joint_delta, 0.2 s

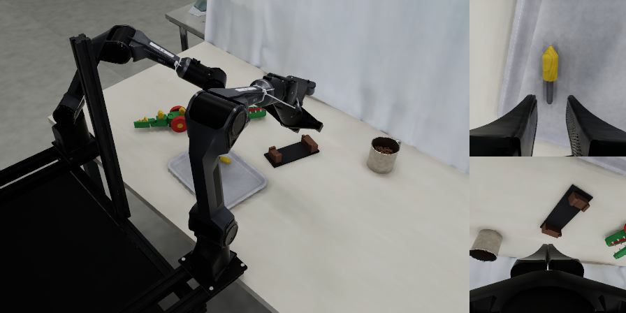R joints -3 88 -60 -1 35 2, 378 -220 181, 51 11 -86, -20 98 0, 0. L joints -50 124 -90 0 61 31, 271 -21 56, 0 1 -100, -98 -18 0, 27. Camera -424 -796 967, 52 52 -68, 71 -70 0

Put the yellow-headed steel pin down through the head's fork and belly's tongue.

L503517516501468506499
